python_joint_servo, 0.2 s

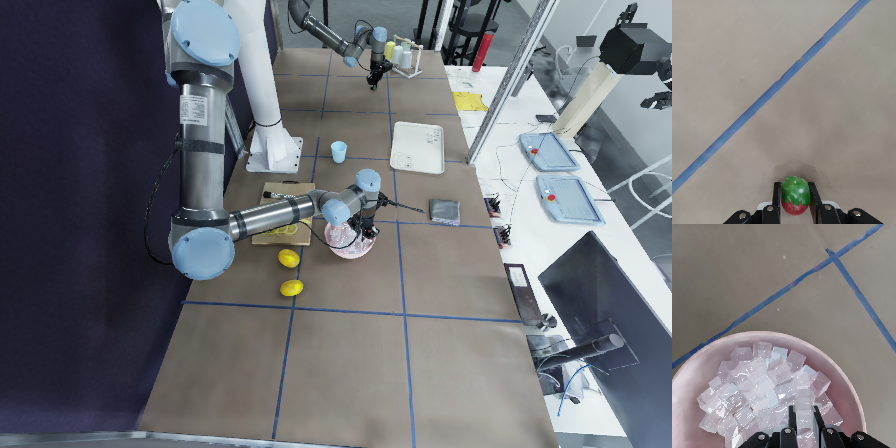R joints 55 -94 105 -71 124 -12, 436 -542 93, -1 0 -100, 84 -54 0, 19. L joints -60 -96 -79 -123 -128 4, 516 630 22, -1 0 -100, -70 -72 1, 30. Camera 382 -1137 1019, -4 57 -82, 100 6 -1
right.servo_j([0.952, -1.637, 1.831, -1.246, 2.172, -0.206])
right.gripper.move(0.019)
left.servo_j([-1.047, -1.679, -1.375, -2.146, -2.241, 0.076])
left.gripper.move(0.030)

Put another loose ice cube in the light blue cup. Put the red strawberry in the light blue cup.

right.servo_j([0.979, -1.643, 1.878, -1.300, 2.185, -0.233])
right.gripper.move(0.000)
left.servo_j([-1.073, -1.663, -1.435, -2.086, -2.253, 0.104])
left.gripper.move(0.000)
